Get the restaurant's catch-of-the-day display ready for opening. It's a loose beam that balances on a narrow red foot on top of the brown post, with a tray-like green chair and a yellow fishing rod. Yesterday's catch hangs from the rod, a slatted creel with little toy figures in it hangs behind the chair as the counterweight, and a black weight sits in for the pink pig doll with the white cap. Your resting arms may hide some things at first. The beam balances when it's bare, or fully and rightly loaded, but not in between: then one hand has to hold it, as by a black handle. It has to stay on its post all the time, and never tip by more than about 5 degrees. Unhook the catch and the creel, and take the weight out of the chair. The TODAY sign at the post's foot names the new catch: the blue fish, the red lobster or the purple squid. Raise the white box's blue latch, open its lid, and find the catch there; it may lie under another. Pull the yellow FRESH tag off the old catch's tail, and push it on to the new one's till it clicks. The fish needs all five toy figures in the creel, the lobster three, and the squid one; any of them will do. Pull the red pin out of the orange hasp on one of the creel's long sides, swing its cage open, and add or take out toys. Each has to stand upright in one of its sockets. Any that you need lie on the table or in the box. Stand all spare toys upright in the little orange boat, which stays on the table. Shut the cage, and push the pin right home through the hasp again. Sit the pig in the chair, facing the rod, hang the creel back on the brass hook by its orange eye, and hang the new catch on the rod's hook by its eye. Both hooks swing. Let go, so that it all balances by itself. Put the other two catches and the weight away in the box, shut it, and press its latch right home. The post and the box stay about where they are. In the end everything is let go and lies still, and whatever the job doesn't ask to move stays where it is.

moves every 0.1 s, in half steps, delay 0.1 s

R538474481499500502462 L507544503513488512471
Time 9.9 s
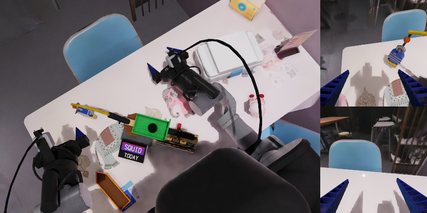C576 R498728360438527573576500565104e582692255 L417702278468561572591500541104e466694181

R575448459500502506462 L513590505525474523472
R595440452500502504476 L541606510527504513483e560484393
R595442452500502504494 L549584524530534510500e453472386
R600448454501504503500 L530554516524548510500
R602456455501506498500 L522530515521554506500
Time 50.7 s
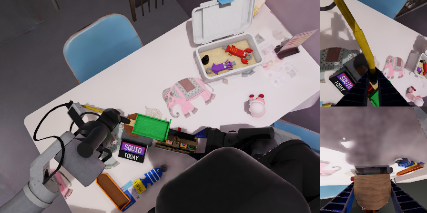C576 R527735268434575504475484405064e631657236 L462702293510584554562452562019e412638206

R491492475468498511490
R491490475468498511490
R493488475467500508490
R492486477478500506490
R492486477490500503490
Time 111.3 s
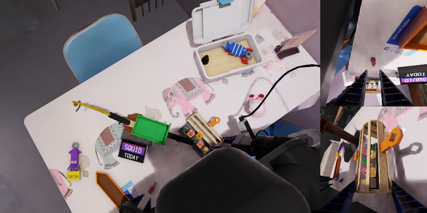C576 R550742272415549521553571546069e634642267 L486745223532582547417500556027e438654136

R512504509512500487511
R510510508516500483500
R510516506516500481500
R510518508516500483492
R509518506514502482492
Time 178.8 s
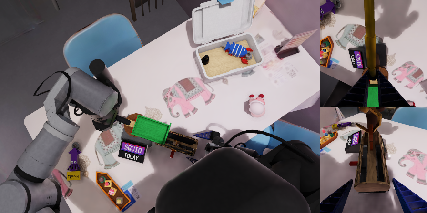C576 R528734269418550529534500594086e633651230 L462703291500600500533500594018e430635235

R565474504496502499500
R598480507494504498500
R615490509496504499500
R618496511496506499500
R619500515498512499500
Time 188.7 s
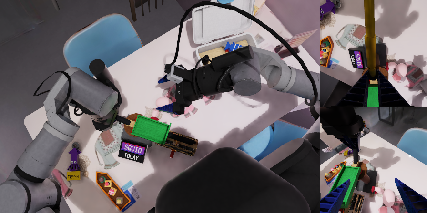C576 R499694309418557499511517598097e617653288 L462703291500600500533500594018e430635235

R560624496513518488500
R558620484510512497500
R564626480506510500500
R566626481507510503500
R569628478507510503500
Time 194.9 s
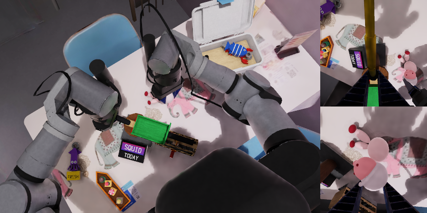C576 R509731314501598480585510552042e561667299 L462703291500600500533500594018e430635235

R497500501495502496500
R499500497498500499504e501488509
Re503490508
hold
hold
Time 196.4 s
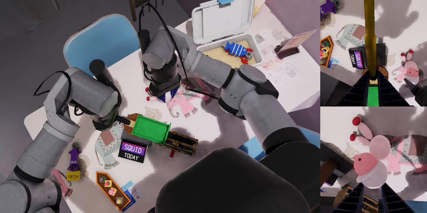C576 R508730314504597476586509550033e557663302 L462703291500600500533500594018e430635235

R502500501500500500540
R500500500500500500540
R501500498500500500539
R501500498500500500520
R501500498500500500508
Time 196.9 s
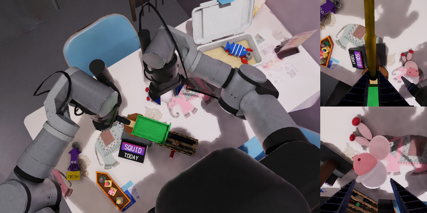C576 R508730314504597476586509550080e557662302 L462703291500600500533500594018e430635235

R501502498
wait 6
R499484504
R499470508
R497462512
R497462512e504464523
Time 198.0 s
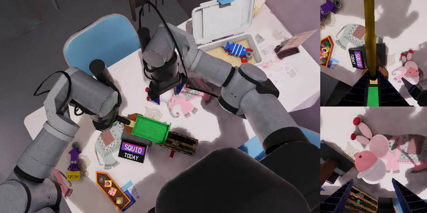C576 R508727314504597476586509550084e558661303 L462703291500600500533500594018e430635235

R501480503511476515500e546482519
R505498498520452532500
R512516487526446536500
R510524491532452539500
R506518502535452536500e608498487
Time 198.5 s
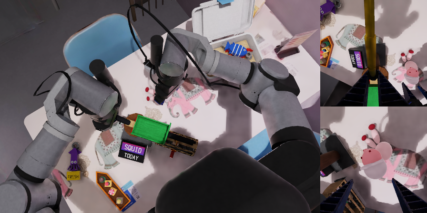C576 R509726315488599490564515575084e574660304 L462703291500600500533500594018e430635235

R504508512537452532500e598486487
R493496517539450533500
R483490510536450534500
R488492504520472519500
R501498498503494503500
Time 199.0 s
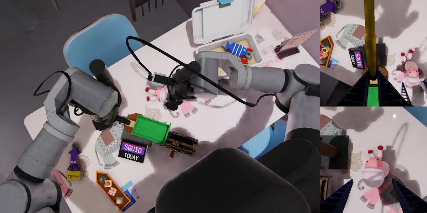C576 R507726318458590510523500597084e596659300 L462703291500600500533500594018e430635235

hold
hold
R500500504
R500500504
hold
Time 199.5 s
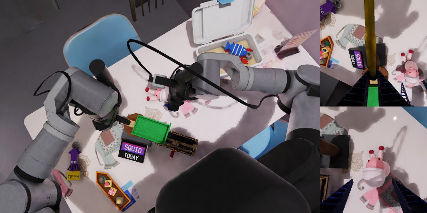C576 R507726318458590509522500598084e597659299 L462703291500600500533500594018e430635235

hold
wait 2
R490518503
R483536506502502501500
R477544504
R478546502
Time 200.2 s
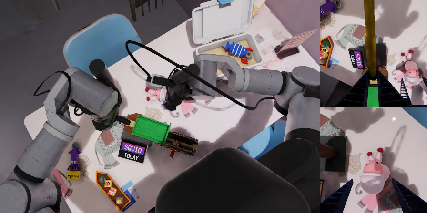C576 R504730319457590511523499597084e595661299 L462703291500600500533500594018e430635235

R487528501500500500460
R496510499500500500460
R498500499500500500462
R499500497500500500481
R501504496498500499486
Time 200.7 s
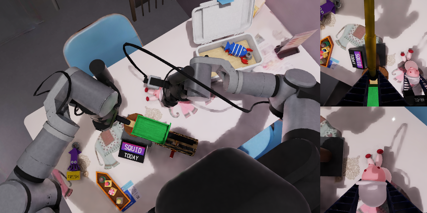C576 R502734320457590511523499597046e592664298 L462703291500600500533500594018e430635235

R502506494498500499490
R502506494498500499491
R502506494498500499491
R502506494
R502506494
R504504495
R504504495
R503504497
R503504497
R503504497
R503504497
R503504497
R503504497
R503504497
R503504497
R503504497
R503474497
R503444497
R494450504
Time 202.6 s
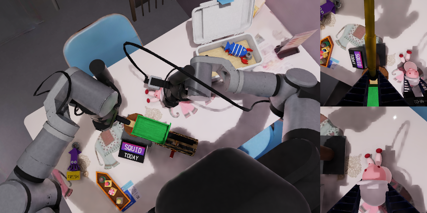C576 R503732319458590509523501597042e592663299 L462703291500600500533500594018e430635235

R488474508
R496492505
R494492504
R494492504
R496492505
R496492505
R497494503
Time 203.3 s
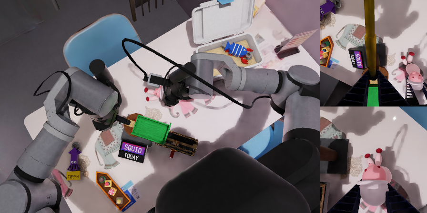C576 R502728319457590510523500597042e592661300 L462703291500600500533500594018e430635235

R499498502
R499500502
hold
R492454482497510492490
R483410463494518487490
R473384450499514491490
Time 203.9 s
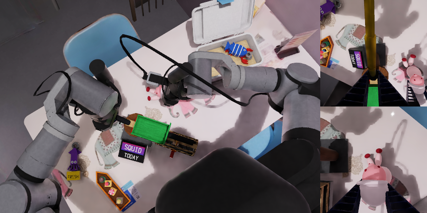C576 R502722317462592511529501596042e589659302 L462703291500600500533500594018e430635235

R487390447502516490490
R492392445506516491490
R494392444511516494490e430436535
R491392442512518496490e423408536
R487396445512520496490
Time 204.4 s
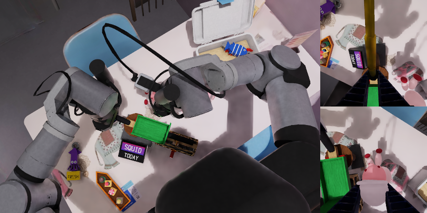C576 R500694303473594520547495588042e572648310 L462703291500600500533500594018e430635235

R472414431501516503490
R459434415488510508490e431428500
R470464404479504509490e458458496
R482484405478498511490
R498512441487496506490
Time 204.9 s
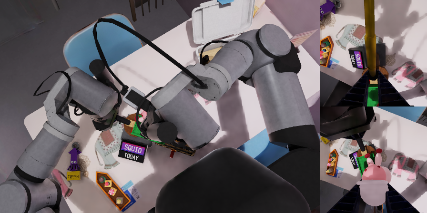C576 R494677283471594516557504582042e556629313 L462703291500600500533500594018e430635235

R504528478495496502490
R507522494e517484505
R505508498e513472505
hold
hold
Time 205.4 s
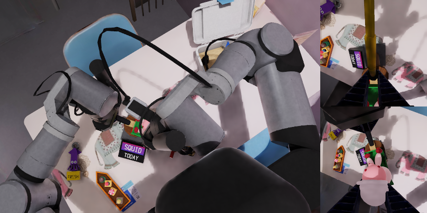C576 R494680277468594511555509583042e558628313 L462703291500600500533500594018e430635235

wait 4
R502510501501502498490
R501518503500502496490
R502512505e512476503
R503506510e522464504
R500504506507500499490
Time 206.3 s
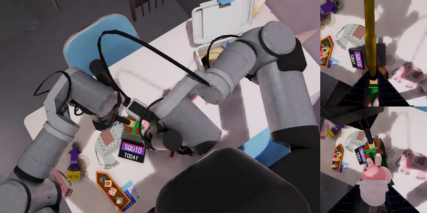C576 R494683278470595511556508583042e558627313 L462703291500600500533500594018e430635235

R498510495512500496490
R497514490515500495490
R497514490515500495490e461460489
R501514492510500502490e485456494
R503514497506498507490
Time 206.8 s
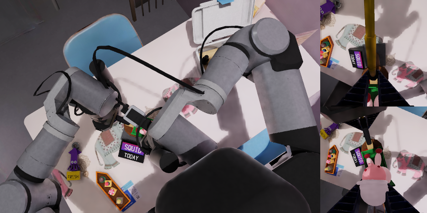C576 R494685276472594520557499582042e552621312 L462703291500600500533500594018e430635235

R503512497502500505535
R503504499500500500535
R500502500500500500524
R500502500500500500506
hold
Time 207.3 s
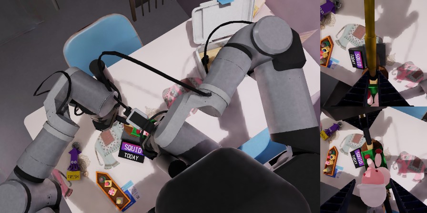C576 R494687276470593522556499583075e553618312 L462703291500600500533500594018e430635235

hold
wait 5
R503482499
R507464499
R506454502
R506454502e513448494
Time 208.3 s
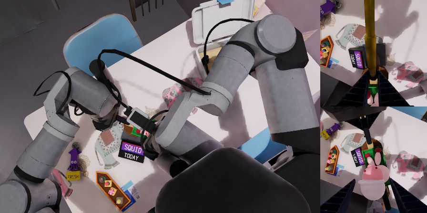C576 R495683275470593521556499583075e556616312 L462703291500600500533500594018e430635235

R523430492473490504470e593460509
R539404483445480508470
R539408488438482525481
R539426488443480535500
R546466499454482546500
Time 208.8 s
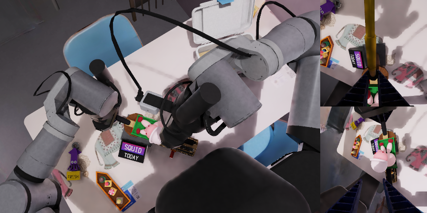C576 R504664271460590481539535585046e584612311 L462703291500600500533500594018e430635235

R546492508459488555500
R564538519465494555500e651384354
R548538519480504539500e570334373
R561560537480512555500e540354395
R576598552486528557500e528402419
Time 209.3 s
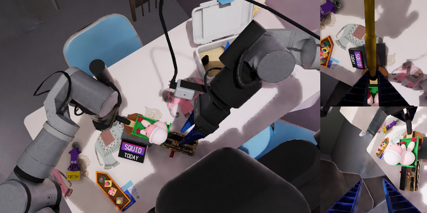C576 R514662269438562452509567574045e617607293 L462703291500600500533500594018e430635235

R573604566484542541500e521442442
R559588573491546529500e519458454
R547568566498540516500e513470467
R533544546500526504500e506482479
R516516515499510497500
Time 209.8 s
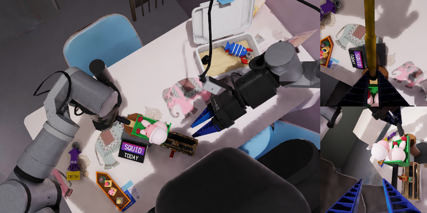C576 R523675275420544458505574567045e621598284 L462703291500600500533500594018e430635235

hold
hold
hold
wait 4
R498500495500498500500e499504504
R496496477496490500500e498512510
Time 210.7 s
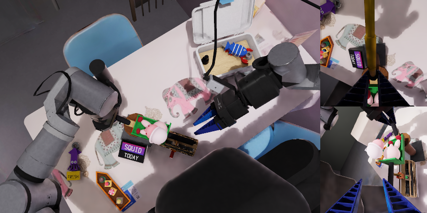C576 R524676276420544460507574567045e621598284 L462703291500600500533500594018e430635235

R494492455490480503500e496524520
R496490436488472504500e495536528
R502490425487466501500e494546532
R509488419487460499500e493558534
R515492424490458498500e493568534
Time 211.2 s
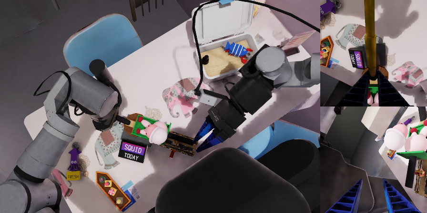C576 R524674261431539439493580559045e621606289 L462703291500600500533500594018e430635235

R520500435494460498500e493580527
R524508451500464496500e494586521
R522516472505472493500e495590513
R515526495512482492500e494592504
R507536516519492490500e495592496
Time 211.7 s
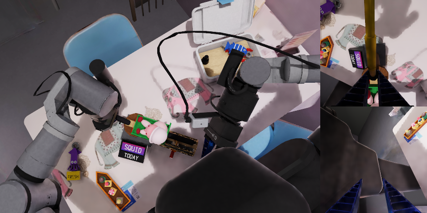C576 R530676248457542420480582554045e619627295 L462703291500600500533500594018e430635235

R497540535522504489500e494590487
R490540552522514487500e493586480
R486540563520524487500e493582474
R486536572519532486500e496574468
R491532572514536486500e496564466
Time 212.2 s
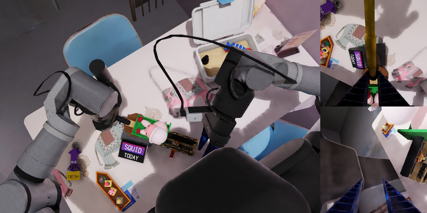C576 R529687260457562435497571570045e617648290 L462703291500600500533500594018e430635235

R494526569512538487500e496554466
R500522558507534488500e497542469
R504516545506526491500e498530478
R502510527501516496500e500518485
R503504510501506498500e500508494
